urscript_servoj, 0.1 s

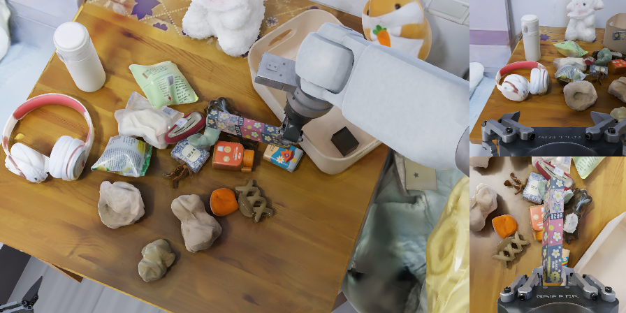R joints -138 -75 72 74 76 -35 -38, 566 -80 156, 6 15 -99, 97 -23 2, 27. L joints 128 -72 -75 -136 -28 31 30, 302 347 188, 79 -20 -58, -24 -97 0, 102. Camera 148 -17 1156, 35 2 -94, 5 -100 0
servoj([-2.4093, -1.3158, 1.2485, 1.2836, 1.3268, -0.6095, -0.6667]) # right
rq_move(188) # right
servoj([2.2409, -1.2616, -1.3075, -2.3796, -0.4960, 0.5463, 0.5290]) # left
rq_move(0) # left

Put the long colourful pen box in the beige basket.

servoj([-2.4044, -1.2971, 1.2421, 1.2383, 1.3751, -0.6404, -0.6489]) # right
rq_move(255) # right
